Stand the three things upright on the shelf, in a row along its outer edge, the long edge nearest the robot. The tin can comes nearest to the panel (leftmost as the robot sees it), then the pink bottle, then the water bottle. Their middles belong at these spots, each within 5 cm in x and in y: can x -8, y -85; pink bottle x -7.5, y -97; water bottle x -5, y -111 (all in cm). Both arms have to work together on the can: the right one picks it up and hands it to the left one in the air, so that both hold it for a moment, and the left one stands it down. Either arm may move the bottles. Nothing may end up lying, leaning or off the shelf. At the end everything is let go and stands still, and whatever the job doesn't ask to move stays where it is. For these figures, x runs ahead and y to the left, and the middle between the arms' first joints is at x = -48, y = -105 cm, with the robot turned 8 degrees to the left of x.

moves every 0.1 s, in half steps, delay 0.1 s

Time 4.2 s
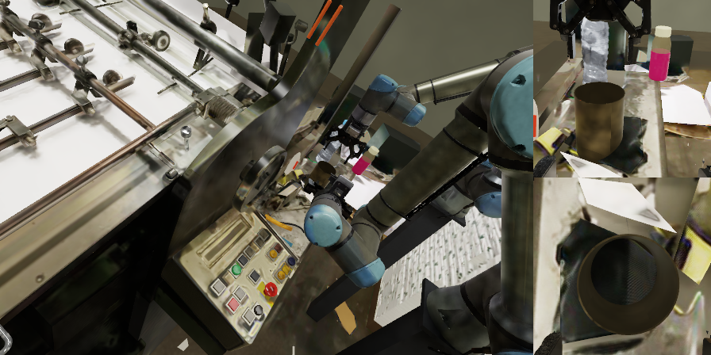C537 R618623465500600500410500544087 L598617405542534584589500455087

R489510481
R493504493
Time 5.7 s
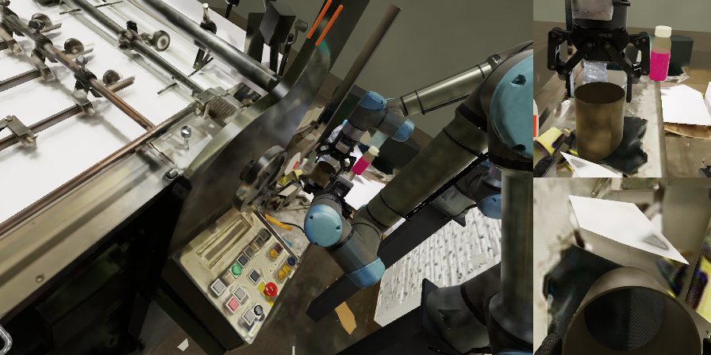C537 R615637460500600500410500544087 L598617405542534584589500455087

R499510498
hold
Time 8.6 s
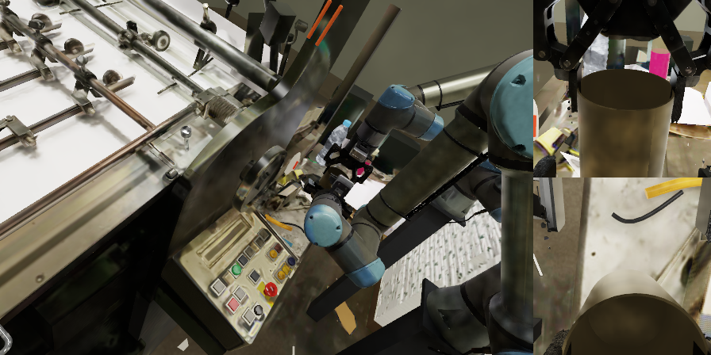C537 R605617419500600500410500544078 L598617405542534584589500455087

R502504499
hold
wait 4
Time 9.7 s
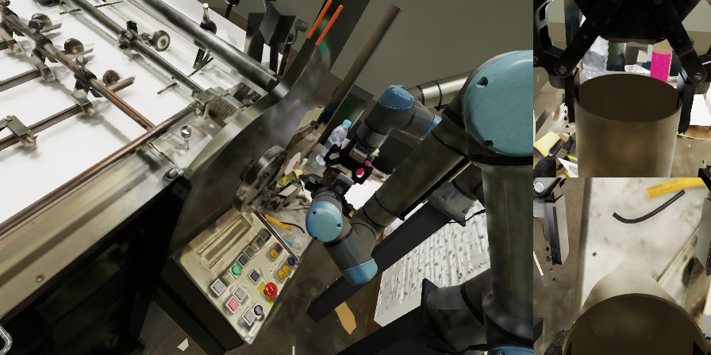C537 R605617419500600500410500544078 L601619410542534584589500455087

L531526564
L526522550
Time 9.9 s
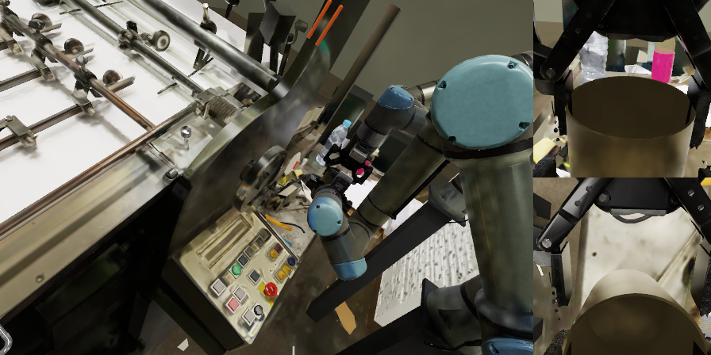C537 R605617419500600500410500544078 L604621417542534584589500455087

L517516537
L508508519
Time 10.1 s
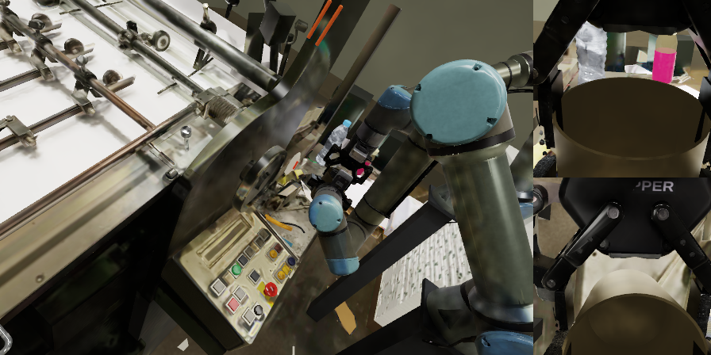C537 R605617419500600500410500544078 L606623421542534584589500455087

L503504508
hold
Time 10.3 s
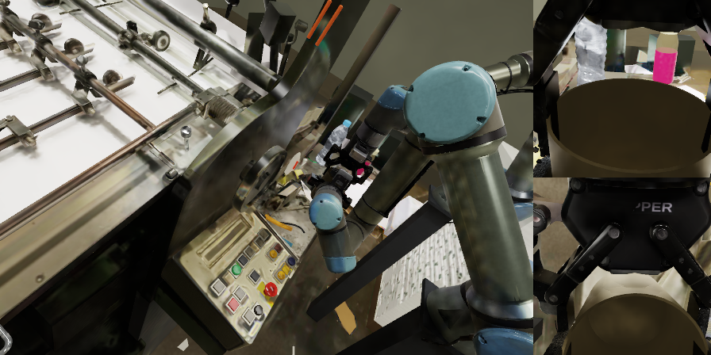C537 R606617419500600500410500544078 L607623423542534584589500455087

hold
hold
L499500498500500500460
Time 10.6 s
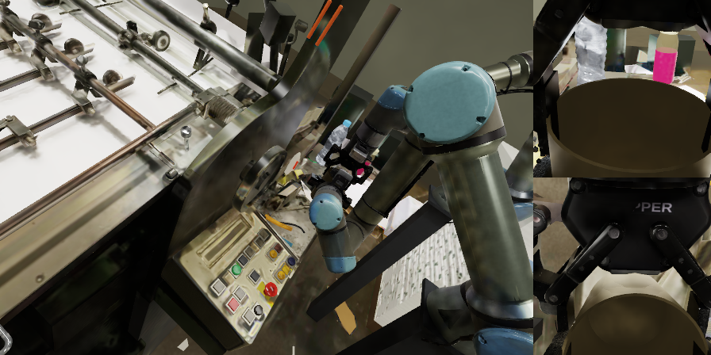C537 R606617419500600500410500544078 L607623423542534584589500455087

L499500498500500500460
L499500498500500500460
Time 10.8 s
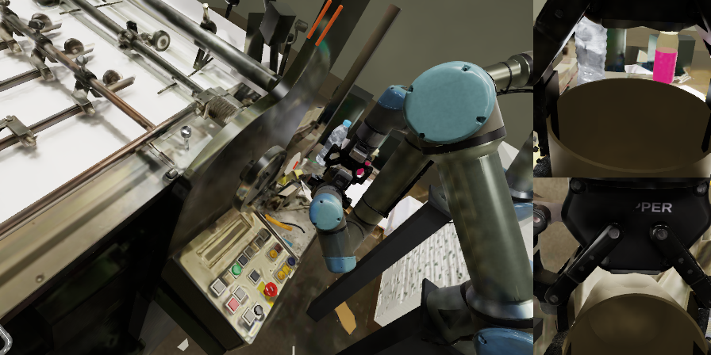C537 R606617419500600500410500544078 L607623423542534584589500455083

L500498497500500500460
L500498497500500500460
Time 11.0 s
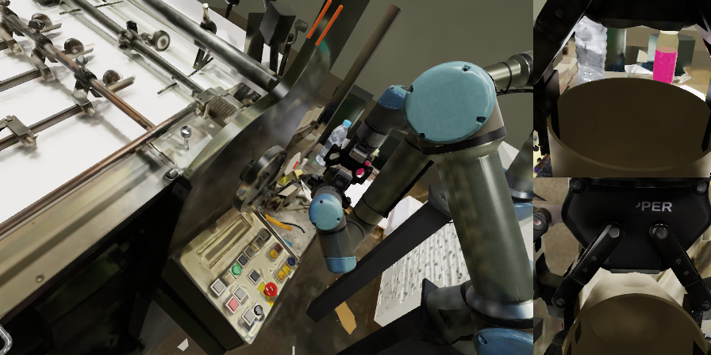C537 R606617419500600500410500544078 L607624423542534584589500455079

L499498498500500500460
hold
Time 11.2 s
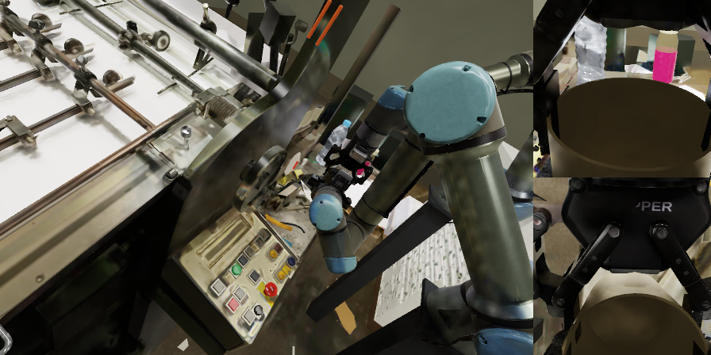C537 R606617419500600500410500544078 L607624422542534584589500455079

hold
hold
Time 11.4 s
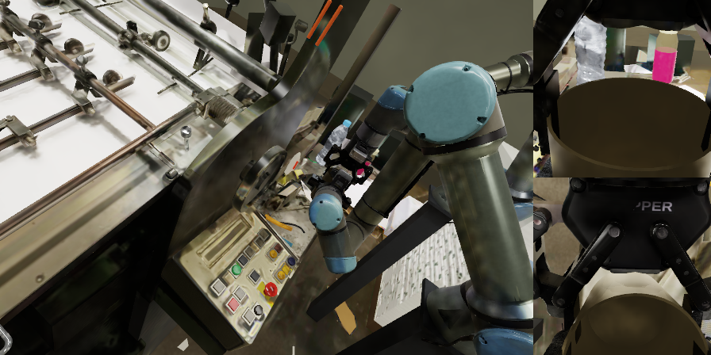C537 R606617419500600500410500544078 L607624422542534584589500455079

hold
R500498503500500500514
R500498503500500500510
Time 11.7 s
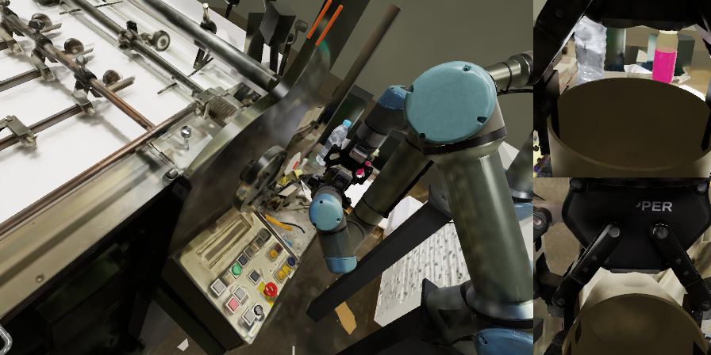C537 R606617419500600500410500544078 L607624422542534584589500455079

R500478503500500500510
R500460500500500500507
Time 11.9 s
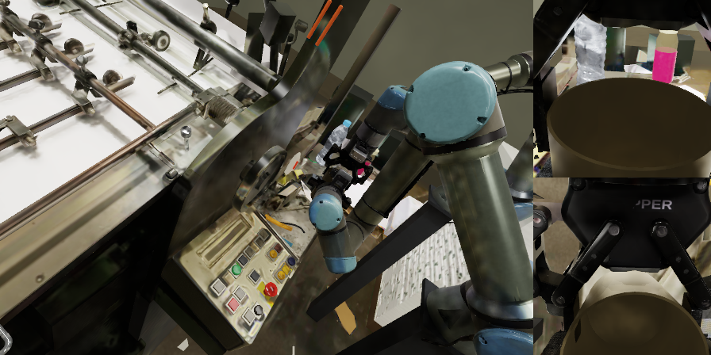C537 R606617419500600500410500544084 L607624422542534584589500455079

R507424510
R516408523
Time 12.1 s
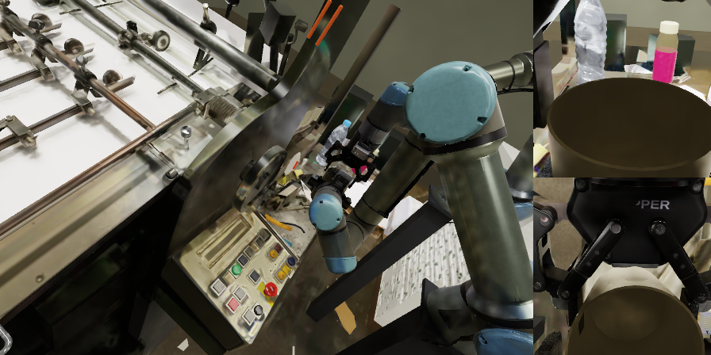C537 R606613420501600500410501544087 L607624422542534584589500455079

R547418562 L499506498
R571446592 L498514494
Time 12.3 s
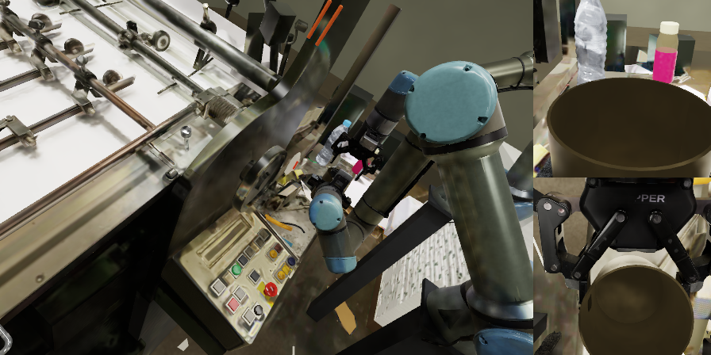C537 R608605422501600500410500544087 L607623422542534584589500455079

R592478614 L497530490
R592490614 L497540485
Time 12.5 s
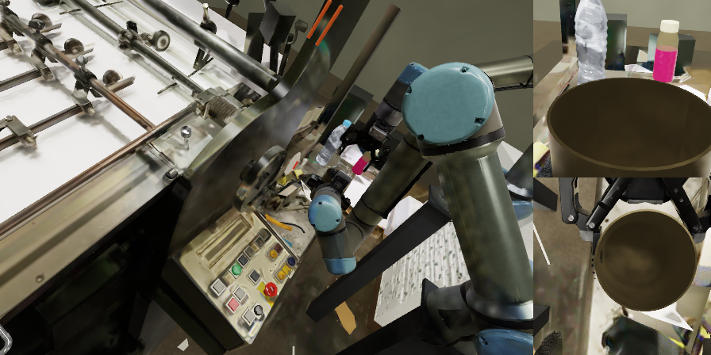C537 R616601432501600500410500544087 L606625422542534584589500455079

R593500616 L494554482
R593502616 L493560480
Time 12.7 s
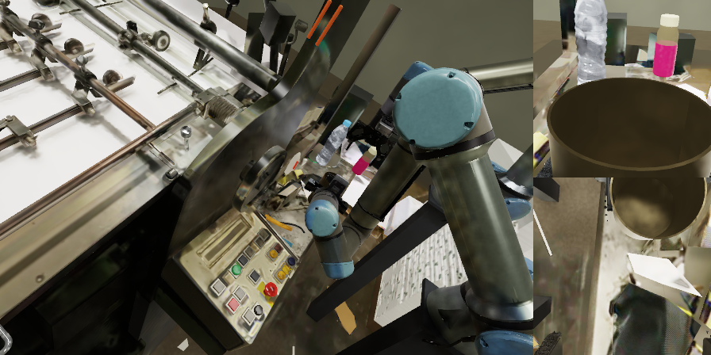C537 R624601442501600500410500544087 L606629420542534584589500455079

R591502617 L494562485
R593502616 L496558488
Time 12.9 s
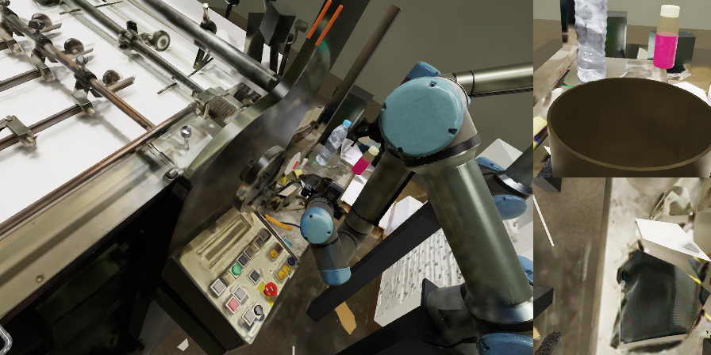C537 R633601453501600500410500544087 L605634419542534584589500455079

R593502616 L499548491
R593502616 L500540493
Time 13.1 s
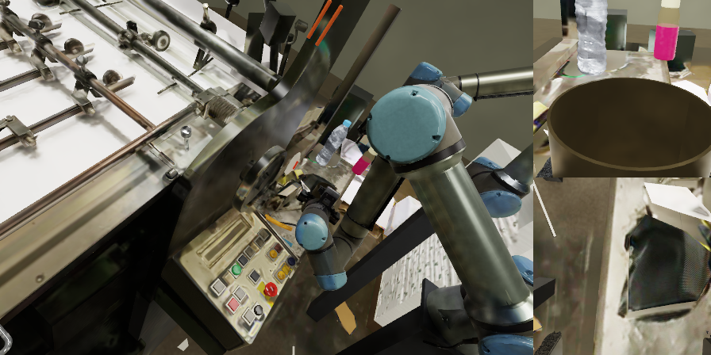C537 R641602464501600500410500544087 L605639418542534584589500455079

R591502617 L500526497
R591502617 L500520500
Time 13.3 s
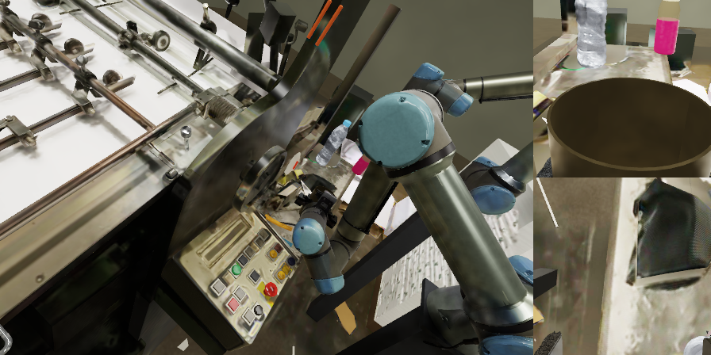C537 R650602474501600500410500544087 L605642417542534584589500455079

R593504616 L500514500
R593502616 L502516499
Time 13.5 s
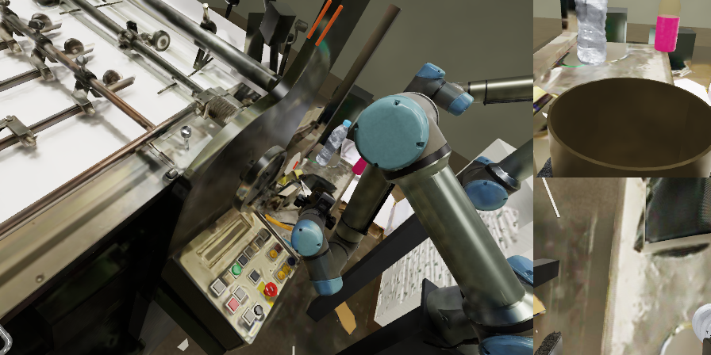C537 R658603485501600500410500544087 L605644417542534584589500455079

R593504616 L502510499
R593506616 L502506499
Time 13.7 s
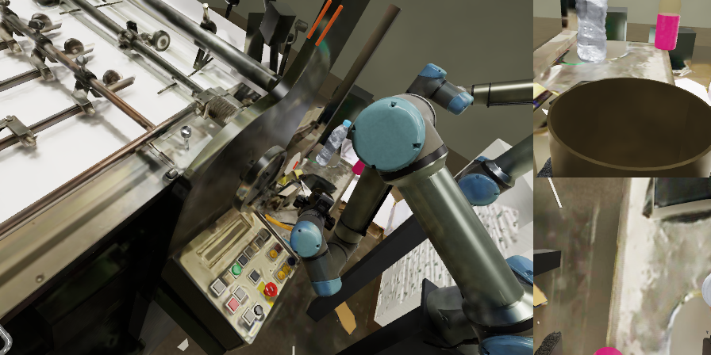C537 R667603496500600500410500544087 L605645417542534584589500455079

R582516604
R574520592
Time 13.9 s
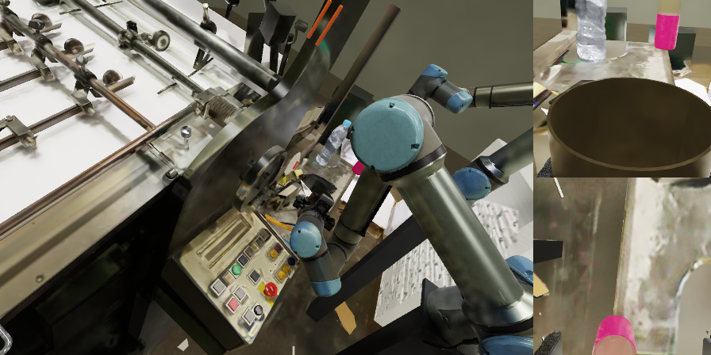C537 R675604506500600500410500544087 L605645417542534584589500455079

R550528563
R535532542
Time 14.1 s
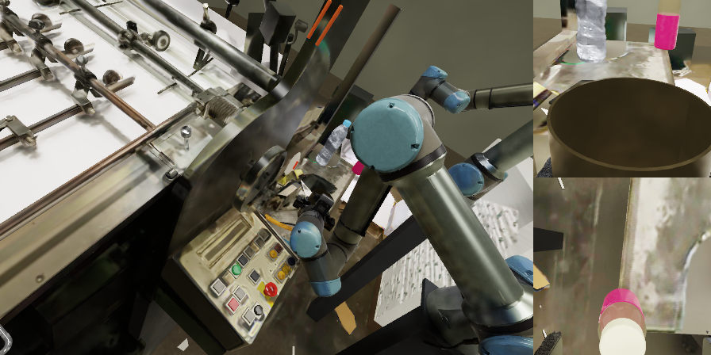C537 R682606514500600500410500544087 L605645417542534584589500455079

R512522516
R505508506
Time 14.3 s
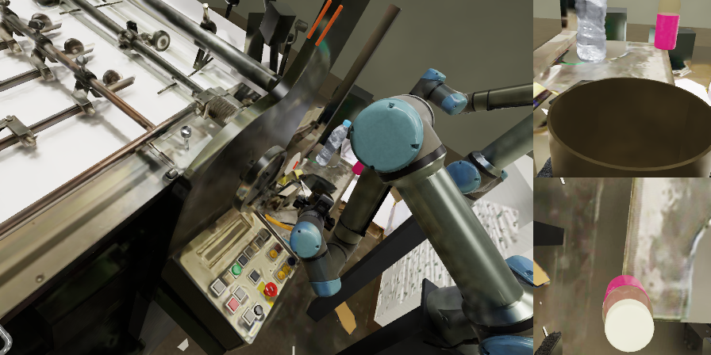C537 R684609517500600500410500544087 L605645417542534584589501455079

hold
hold
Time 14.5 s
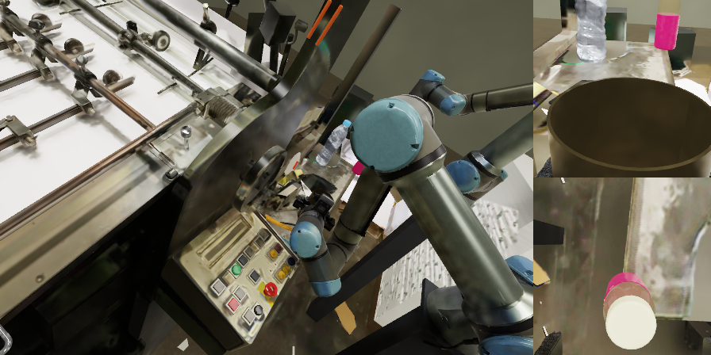C537 R685610517500600500410500544087 L605645417542534584589501455079

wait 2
R498512501500500500478 L500502500499500498514
R500524503500500500478 L500500497499500498508
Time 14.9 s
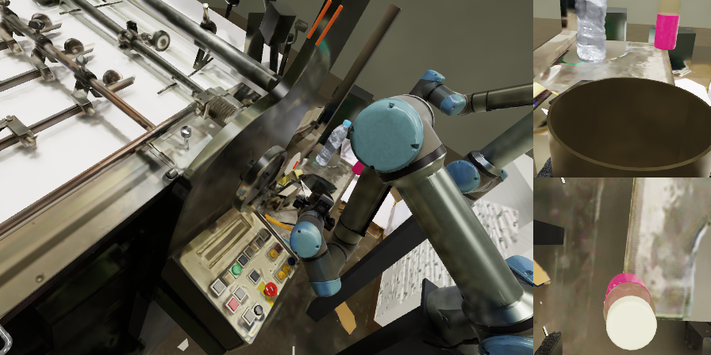C537 R685610517500600500410500544087 L605645417542534584589501455079

R499546506498500501478 L493494483499500498508
R502558506498500501494 L484486467500500500507
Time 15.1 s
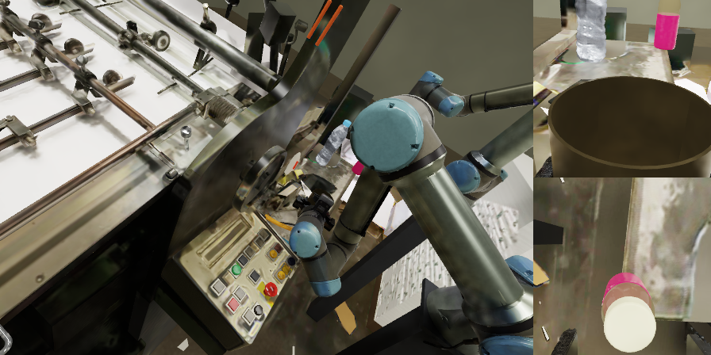C537 R685612518500600500410500544068 L605645417542534584589500455083

R501564504 L472468444
R501562502 L464458430
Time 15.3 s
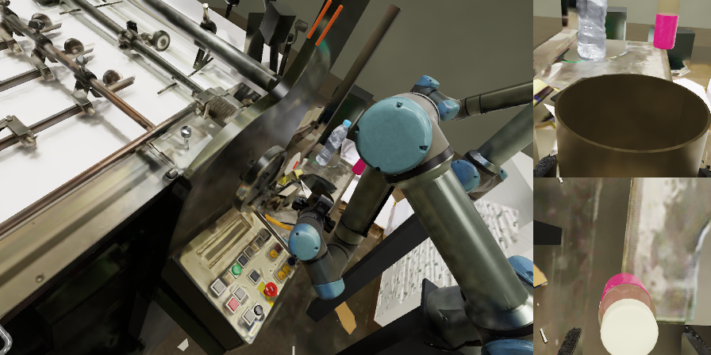C537 R685617519500600500410500544065 L603644413542534584589499455087

R500546500 L464438430
R502536499 L470424441
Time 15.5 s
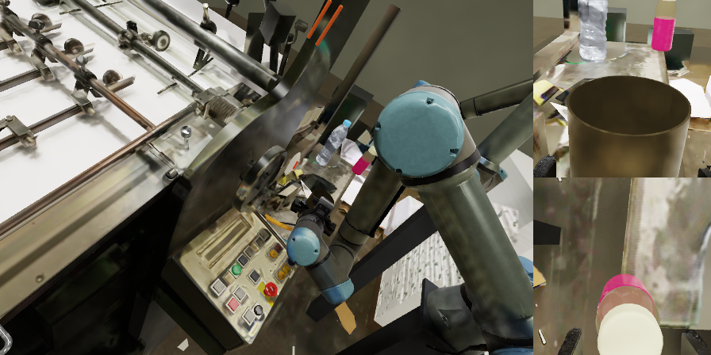C537 R685623519500600500410500544065 L600640407542534584589499455087

R502516499 L480430462
R502510499 L487444475
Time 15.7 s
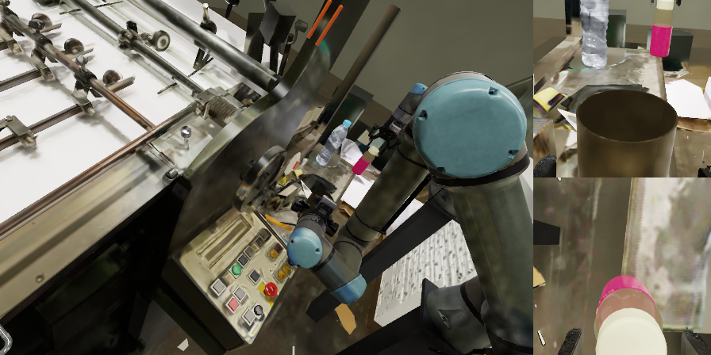C537 R685625519500600500410500544065 L597633402542534584589499455087

L496472491
L498486494
